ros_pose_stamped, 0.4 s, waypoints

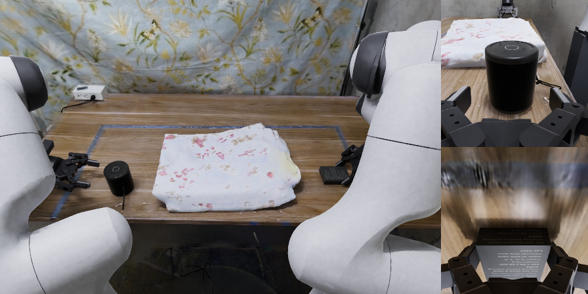R 479 -453 17, 0 50 -86, -100 0 0, 71. L 418 408 75, 1 -97 -26, -100 -1 1, 85. Camera -180 -13 766, 73 0 -68, 1 -100 1
right_pose: {position: {x: 0.4792, y: -0.4534, z: 0.0168}, orientation: {x: -0.684, y: 0.681, z: 0.185, w: 0.183}}
right_gripper: {position: 0.0710}
left_pose: {position: {x: 0.4184, y: 0.4078, z: 0.0753}, orientation: {x: 0.564, y: -0.558, z: 0.430, w: 0.430}}
left_gripper: {position: 0.0848}

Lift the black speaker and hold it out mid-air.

right_pose: {position: {x: 0.4740, y: -0.4586, z: 0.0288}, orientation: {x: -0.684, y: 0.682, z: 0.186, w: 0.181}}
right_gripper: {position: 0.0847}
left_pose: {position: {x: 0.4202, y: 0.3525, z: 0.0600}, orientation: {x: 0.566, y: -0.559, z: 0.429, w: 0.428}}
left_gripper: {position: 0.0847}
